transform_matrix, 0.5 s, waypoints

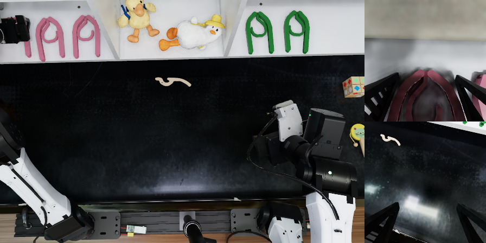R 215 -245 154, 49 16 -86, 30 -95 -1, 92. L 562 460 106, 74 -1 -68, 0 -100 2, 91. Camera 67 -9 891, 24 -2 -97, -2 -100 1
right matrix: 0.818 0.297 0.492 0.215 0.249 -0.955 0.163 -0.245 0.518 -0.011 -0.855 0.154; gripper: 0.092
left matrix: 0.678 0.003 0.735 0.562 0.019 -1.000 -0.013 0.460 0.735 0.023 -0.677 0.106; gripper: 0.091

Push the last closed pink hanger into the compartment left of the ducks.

right matrix: 0.818 0.298 0.492 0.214 0.250 -0.954 0.163 -0.245 0.518 -0.010 -0.855 0.154
left matrix: 0.675 0.002 0.738 0.564 0.010 -1.000 -0.007 0.462 0.738 0.012 -0.675 0.111; gripper: 0.092
